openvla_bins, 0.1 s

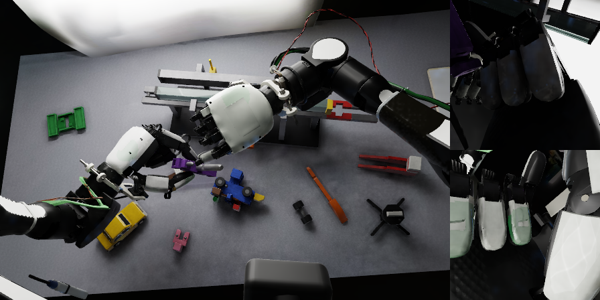R -20 4 676, -11 85 52, 74 -28 61, 28, tips 48 100 69, 50 47 74, 23 76 8, 36 74 -7, 49 74 -22. L -63 32 729, 99 15 -5, 16 -98 14, 17, tips 27 -100 62, 26 -57 65, 13 -81 3, 28 -79 -10, 44 -78 -23. Camera 852, -11 -29 -95

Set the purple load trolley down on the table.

127 131 131 128 128 128 73 128 128 128 128 128 128 128 128 128 128 128 128 128 128 128 128 128 128 128 128 128 0 128 128 128 128 128 128 128 128 128 128 128 128 128 128 128
